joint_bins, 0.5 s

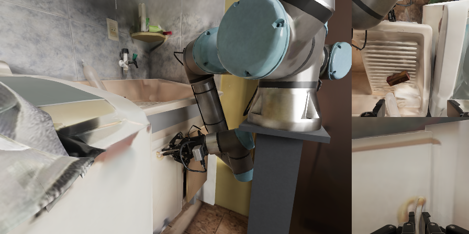R joints 136 -2 113 -270 -122 101, 375 170 386, 93 20 -29, 29 7 96, 13. L joints 72 -126 112 -102 -82 -17, 374 270 964, 45 0 -89, -1 100 0, 88. Camera -3 688 660, 53 -82 -20, -84 -54 0

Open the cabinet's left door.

131 127 129 130 126 130 1 128 128 128 128 128 128 255
